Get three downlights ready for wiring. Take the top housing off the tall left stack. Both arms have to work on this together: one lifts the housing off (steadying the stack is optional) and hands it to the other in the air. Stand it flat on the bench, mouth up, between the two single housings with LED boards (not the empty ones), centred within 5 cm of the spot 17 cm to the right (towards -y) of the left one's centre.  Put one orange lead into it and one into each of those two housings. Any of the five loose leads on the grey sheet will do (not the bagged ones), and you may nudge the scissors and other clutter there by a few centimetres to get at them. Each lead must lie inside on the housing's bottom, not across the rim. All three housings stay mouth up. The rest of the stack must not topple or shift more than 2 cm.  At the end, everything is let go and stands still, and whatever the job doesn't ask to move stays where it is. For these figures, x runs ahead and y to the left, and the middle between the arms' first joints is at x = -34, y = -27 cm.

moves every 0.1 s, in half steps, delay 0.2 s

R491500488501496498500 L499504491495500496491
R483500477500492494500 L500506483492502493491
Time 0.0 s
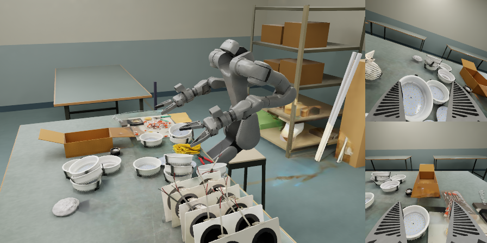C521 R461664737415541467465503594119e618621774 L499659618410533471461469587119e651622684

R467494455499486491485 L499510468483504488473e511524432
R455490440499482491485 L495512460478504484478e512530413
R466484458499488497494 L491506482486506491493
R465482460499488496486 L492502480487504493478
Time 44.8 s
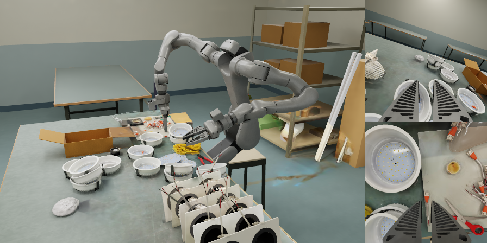C521 R473699743511599502482500598022e488568808 L500662614411534470460470586035e660612645

R498516499e497520501
R499514497e499520502
R501518503
R501516503
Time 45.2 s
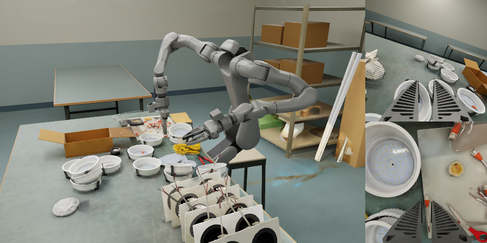C521 R472703743511599502482500598022e487571807 L500662614411534470460470586035e660612645

R498512499
R497512497
R497512497
R498512499
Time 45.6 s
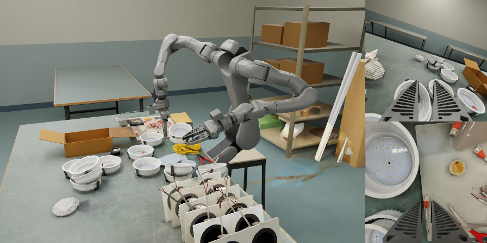C521 R472706744512599502482500598022e486573807 L500662614411534470460470586035e660612645

R498508499
R499504497500500500495
R499502497500500500495
R499502497500500500494e503508503
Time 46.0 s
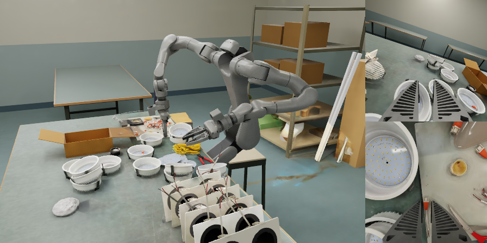C521 R472708744512599502482500598022e486573806 L500662614411534470460470586035e660612645

R499502497500500500494e502508505
R501504503500500500494
R499500502500500500495
R500500500500500500495
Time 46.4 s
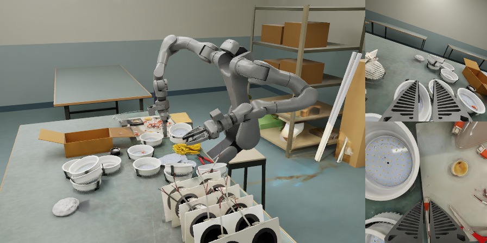C521 R472708743511599502482500598012e486574806 L500662614411534470460470586035e660612645

R500500500500500500495
R500500500500500500507
hold
hold
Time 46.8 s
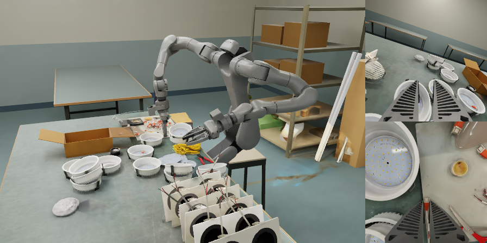C521 R472708743511599502482500598011e486574806 L500662614411534470460470586035e660612645

hold
hold
R500488500
R500476500
R501454498
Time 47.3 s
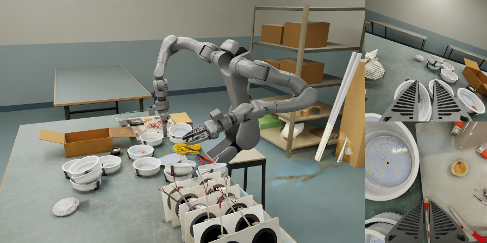C521 R472708744511599502482500598011e486574807 L500662614411534470460470586035e660612645

R501440498
R494424492
R491412488497498501500
R478424473497490501500
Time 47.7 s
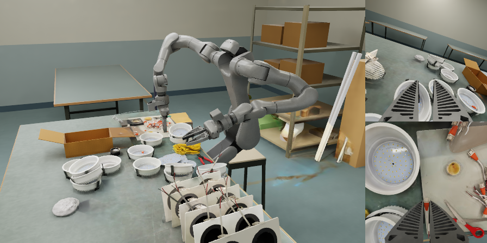C521 R472698744512599503482500598011e488571808 L500662614411534470460470586035e660612645

R466438458499484502500e472442454
R460466452500480500500e455444429
R453484445500476500500
R463498453503480499500
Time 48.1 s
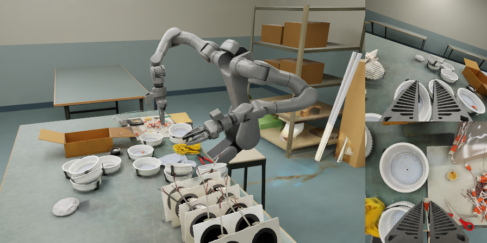C521 R467685738511599502474501597011e486563804 L500662614411534470460470586035e660612645

R467506455503480499500
R465508448501478498500
R461510448501476498500e464504422
R479508469501486498500e478498448
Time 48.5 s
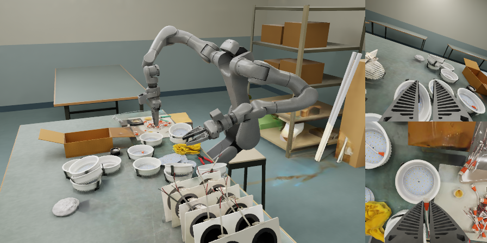C521 R457683727510599504459500591011e478560790 L500662614411534470460470586035e660612645

R476512466501486498500
R463518453500480500500
R470522458501482498500
R480538466501486498500
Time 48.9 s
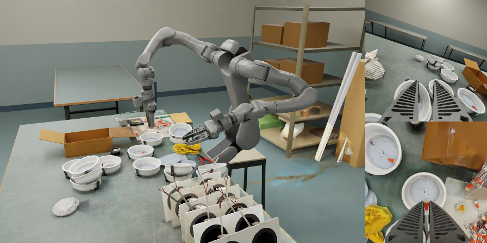C521 R450685719509599505448500585011e473561778 L500662614411534470460470586035e660612645

R480552467501486498500
R492538480501492498500
R503538492
R500540494
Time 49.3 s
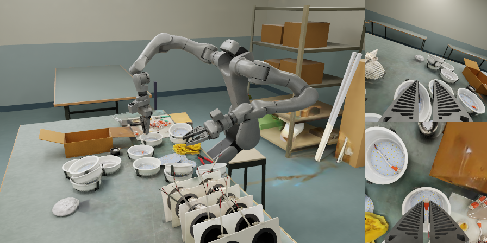C521 R444691712509599507439500579011e469569768 L500662614411534470460470586035e660612645

R501540492
R503528492e497530497
R502522494e498526499
R501524503
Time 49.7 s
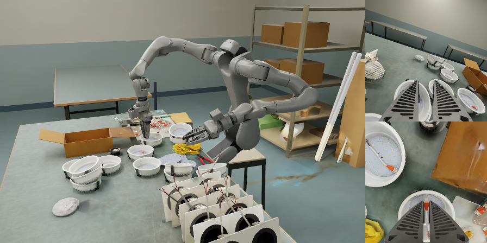C521 R444698711509599507439500579011e468574766 L500662614411534470460470586035e660612645

R500520500
R501514496
R502512494
R500508494
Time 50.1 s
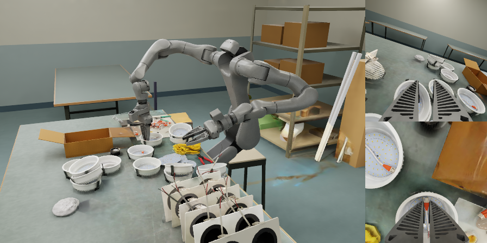C521 R444702712509599507439500579011e468577766 L500662614411534470460470586035e660612645

R500508494
R500508494
R500510494
R500508494
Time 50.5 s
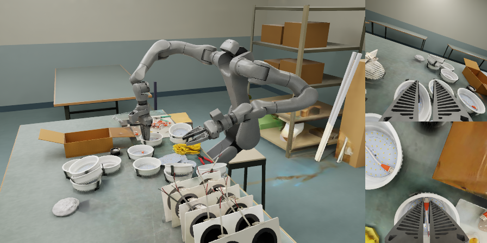C521 R444704712509599507439500579011e468578766 L500662614411534470460470586035e660612645

R502504494
R500502494
R501500496
R501500496
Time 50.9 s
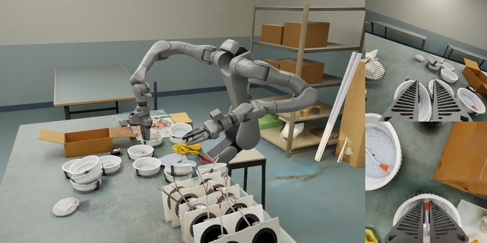C521 R444706711509599507439500579011e468579766 L500662614411534470460470586035e660612645

R499500496
R499500496
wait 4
R500500500500498500514
R500500500500498500512
R502500501500500500507
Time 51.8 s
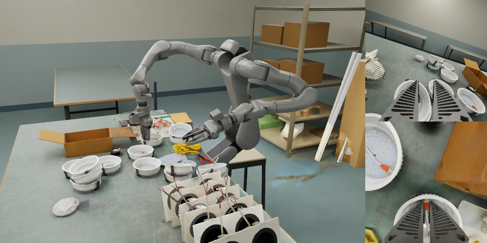C521 R444706711509599507439500579013e467579765 L500662614411534470460470586035e660612645

hold
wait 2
R499486502
R500472500
R497452501
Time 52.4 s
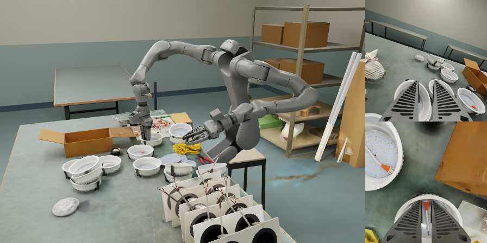C521 R444705711509599507438500579022e468579766 L500662614411534470460470586035e660612645

R497438503
R493436521499494502500
R490438539499490502500
R491456556497488503500
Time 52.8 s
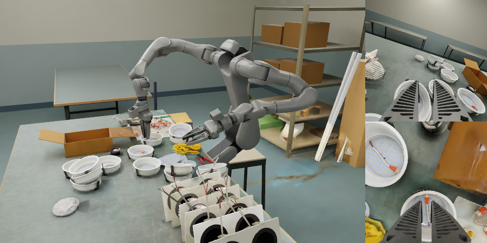C521 R444696711509599506438501578022e468574768 L500662614411534470460470586035e660612645

R490472564494486504500
R494482553495490502500
R493490555495490502500
R492496565495486502500
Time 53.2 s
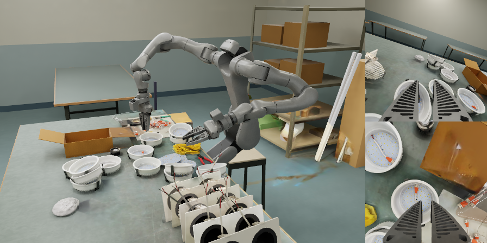C521 R442688723506600505431500572022e471570779 L500662614411534470460470586035e660612645

R496498571495486502500
R499498544496492501500
R499500544496494501500
R494502559497488503500
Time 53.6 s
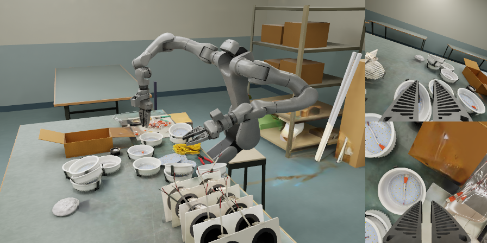C521 R440688735503600503424501566022e476572792 L500662614411534470460470586035e660612645

R496502571495488502500
R500500542496494501500e527494537
R499506540496496501500e525490530
R482506551496490505500
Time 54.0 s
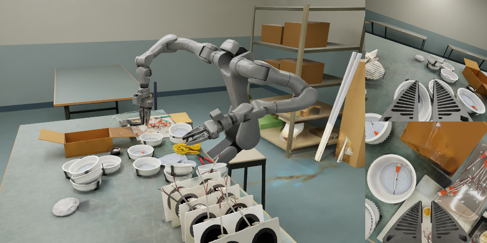C521 R439689747502600501420501560022e482575802 L500662614411534470460470586035e660612645

R489510560497492503500
R498506535
R497508527497498501500
R495514532
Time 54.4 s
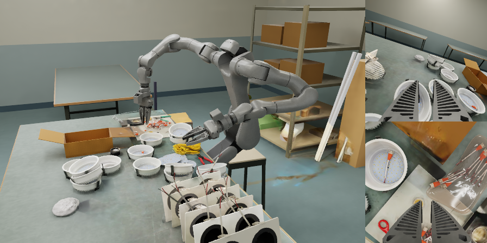C521 R437691757500600499417500556022e488575808 L500662614411534470460470586035e660612645

R496514530497498501500e518492515
R496510524e513486511
R485498514
R491498507
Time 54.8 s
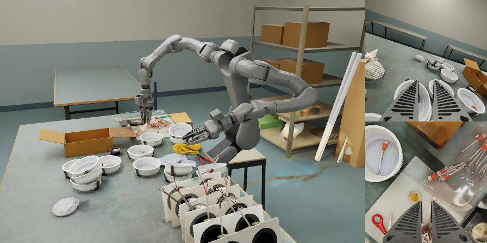C521 R438695764501600499416501555022e491576812 L500662614411534470460470586035e660612645

R497504509498498499500
R495506513
R496504511e504490501
R497504509e502488501
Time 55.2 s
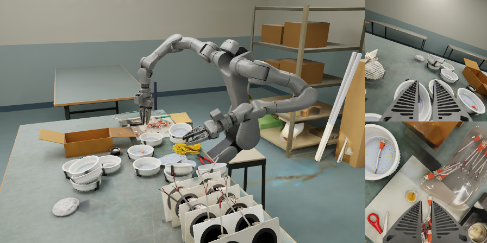C521 R436695766500600498415501553022e493575813 L500662614411534470460470586035e660612645

R494498506
R497502508
R497504509
R498502506
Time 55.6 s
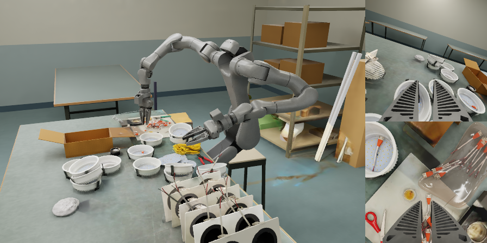C521 R436696768500600497415501553022e493574813 L500662614411534470460470586035e660612645

hold
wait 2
R497512501503498499500
R496526501507498498500
R498534499508500496500
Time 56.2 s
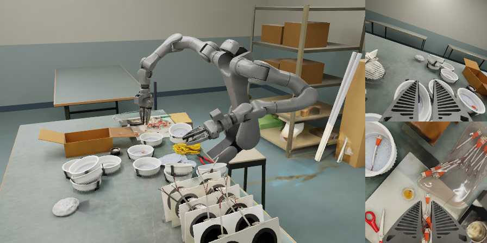C521 R435697769500600498415501553022e493574813 L500662614411534470460470586035e660612645

R502536501506500496500
R502532501506500496500
R503518499
R502516501
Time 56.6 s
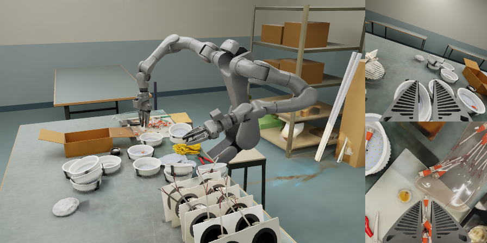C521 R434702769501600502415500553022e489575809 L500662614411534470460470586035e660612645

R501516498
R501516498
R501512498
R501512498
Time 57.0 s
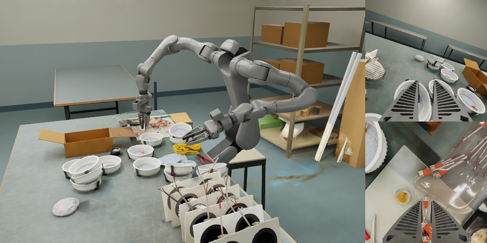C521 R434705769502600503415500553022e487576807 L500662614411534470460470586035e660612645

R501508498
R501508498
R501510498
R501508496
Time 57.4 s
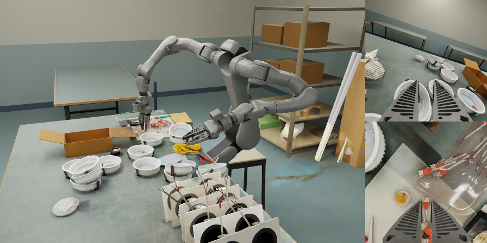C521 R434707769502600503415500553022e486577807 L500662614411534470460470586035e660612645

R501504496501500498495
R501502498501500498495
R503500497500500500494
R503500497500500500494
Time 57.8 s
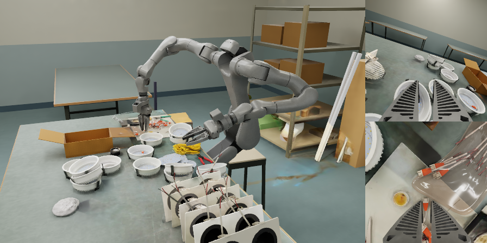C521 R434708769502600503415500553018e486577806 L500662614411534470460470586035e660612645

R503500497500500500494
R501500498500500500495
R500500500500500500495
R500500500500500500495
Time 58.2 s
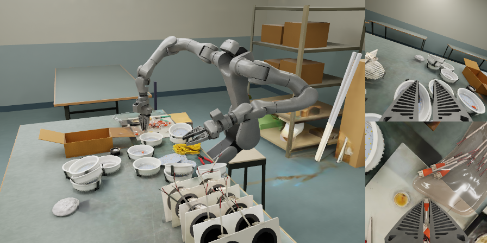C521 R434708769502600503415500553011e486577806 L500662614411534470460470586035e660612645

R500500500500500500507
hold
hold
hold
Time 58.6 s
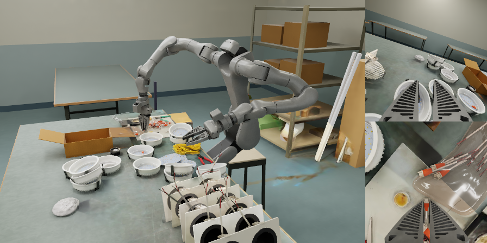C521 R434708769502600503415500553011e486577806 L500662614411534470460470586035e660612645

R503496492
R503492484
R503476480
R504462478
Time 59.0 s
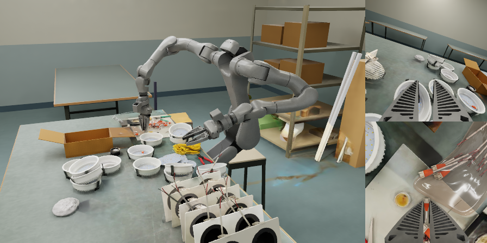C521 R435708768503600503415501553011e485577806 L500662614411534470460470586035e660612645

R501444468
R499432460499502502500
R497430444497504501500
R499432432497506501500
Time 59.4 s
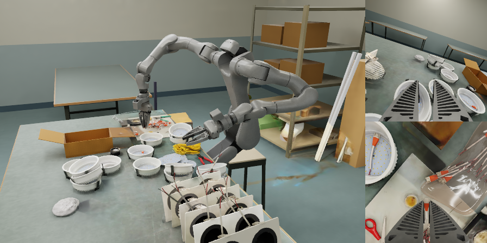C521 R436699762503600503416501554011e485573805 L500662614411534470460470586035e660612645

R499452432497506501500
R497470435497506501500
R499480436497506501500
R500490464
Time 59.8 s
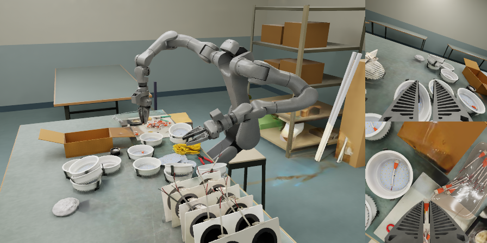C521 R437688748503600500418503557011e482568800 L500662614411534470460470586035e660612645

R501498462499504502500
R502498441497508501500
R499498430497508501500e479484457
R497500454
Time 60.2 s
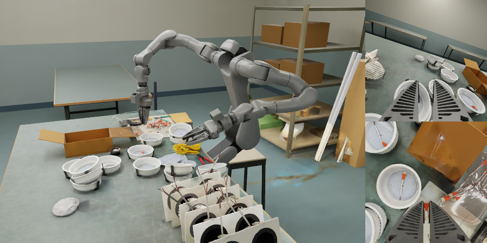C521 R438685737503600498421503561011e478567795 L500662614411534470460470586035e660612645

R496502456499504502500
R500502441496506501500
R498502427495506502500
R498502453
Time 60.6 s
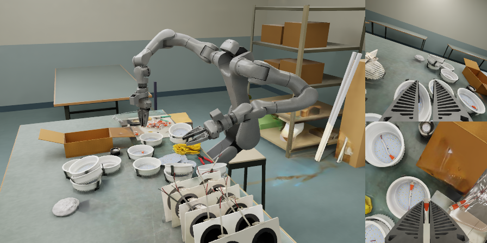C521 R438685725503600496424505564011e475565787 L500662614411534470460470586035e660612645

R500502451497506501500
R501502437496508501500
R500502428497508501500
R498502453
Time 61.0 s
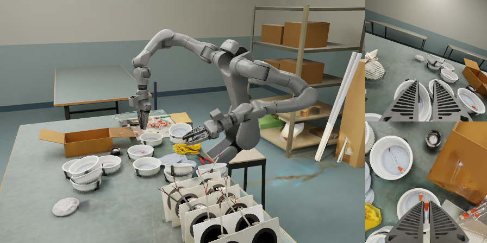C521 R439685713502600493427506568011e473565781 L500662614411534470460470586035e660612645

R498502453497504501500e490514473
R499502436495508502500e490516469
R503506431496508501500
R501504454
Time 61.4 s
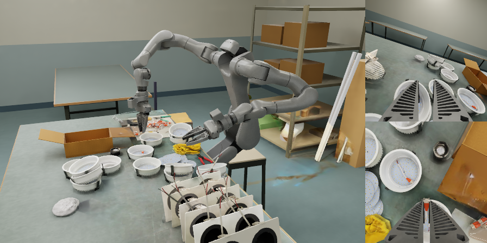C521 R439685701501600491430507571011e470565774 L500662614411534470460470586035e660612645

R500504453499506502500
R499502436497508501500
R501502426495508502500
R500504451497506501500e494518475
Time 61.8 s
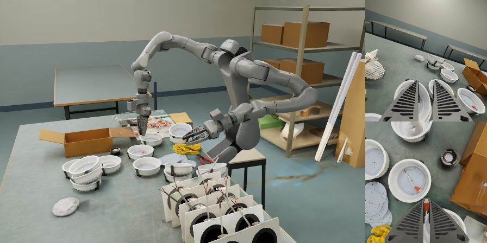C521 R440685690501599489433509574011e469567767 L500662614411534470460470586035e660612645

R500502451497506501500e495524471
R504506442498508499500
R504506429496508501500
R500504451
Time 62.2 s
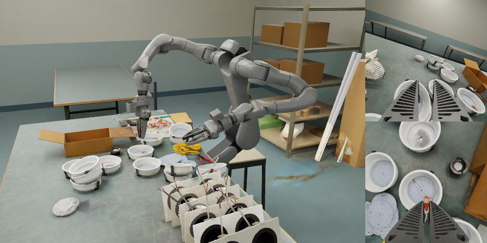C521 R441685677499599486437511577011e468570760 L500662614411534470460470586035e660612645

R500502451497506501500
R501502437497508501500e499536460
R503502427497508501500e501548454
R504512459498506499500
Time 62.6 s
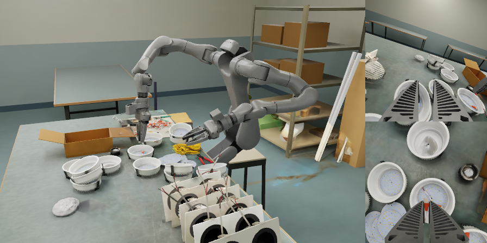C521 R441684665498599483440512579011e468573752 L500662614411534470460470586035e660612645

R505510455498506499500
R501502437497508501500
R503502425496508501500e512542447
R503504450e509540467
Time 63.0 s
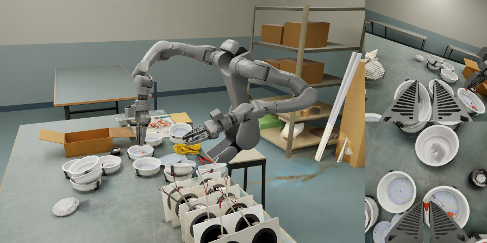C521 R442685654497598482444514582011e469579744 L500662614411534470460470586035e660612645

R503516461500506500500
R501512443497508501500
R507508426496508501500
R508522431496508501500
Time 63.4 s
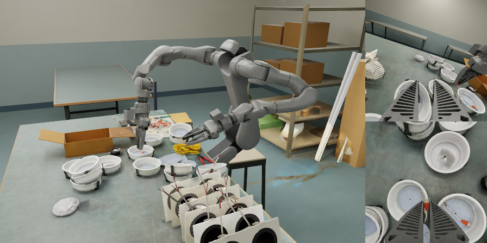C521 R442685642496598479448516584011e472586735 L500662614411534470460470586035e660612645

R509536438497506501500e542564436
R506530460e535556455
R508548488
R503546492500502500500
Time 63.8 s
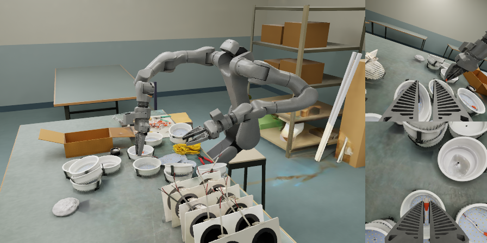C521 R443688628494597476453518586011e478594723 L500662614411534470460470586035e660612645

R503542491
R497526497e518526485
R500522500
R500528506
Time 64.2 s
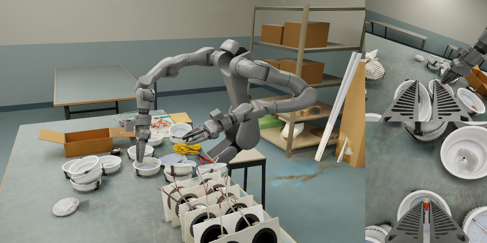C521 R443696625494597476454519587011e482600719 L500662614411534470460470586035e660612645

R501524503
R499520502
R497516501
R497512501
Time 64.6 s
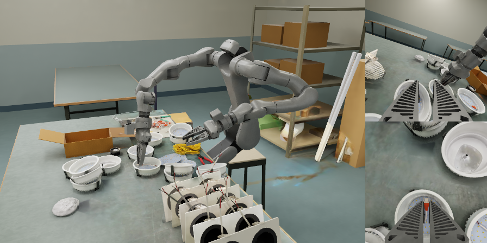C521 R444700625495597476454519587011e484603717 L500662614411534470460470586035e660612645

R499510504
R497512503
R494514504e509510493
R497512501
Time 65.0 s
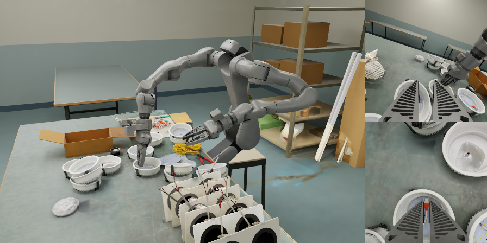C521 R444702625495597476454519587011e485605716 L500662614411534470460470586035e660612645

R501510504
R499504502
R495502502
R495500502
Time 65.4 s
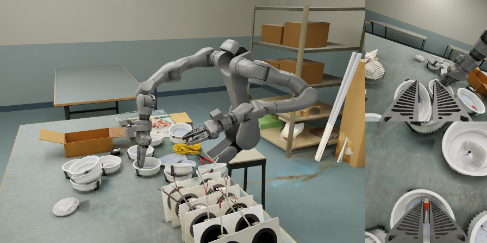C521 R444703626495597476453519587011e486606715 L500662614411534470460470586035e660612645

hold
hold
R496500501
hold
